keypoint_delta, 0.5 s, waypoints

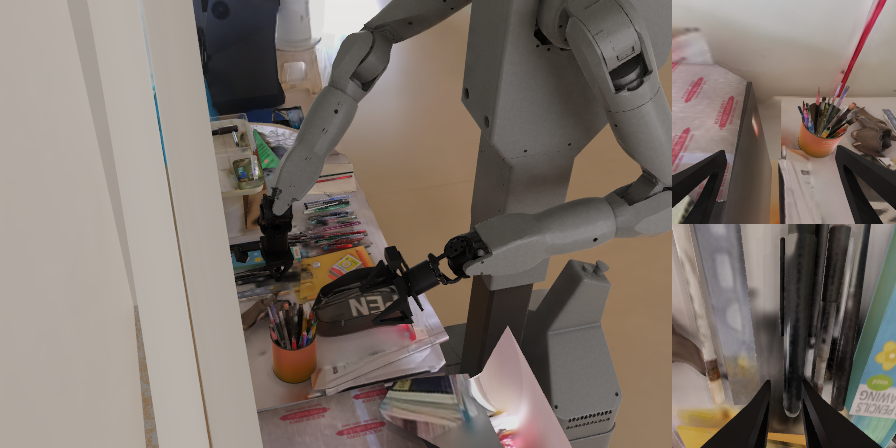R -150 1453 1552, -4 100 -2, -26 1 96, 24. L 72 1213 1207, -88 43 -22, -24 0 97, 89. Base. Head -25 62. Camera 1469, 0 64 77, 100 0 0

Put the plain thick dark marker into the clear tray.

R501502497496499511501499490 L500500500500500500500499500 B500500500 E500500
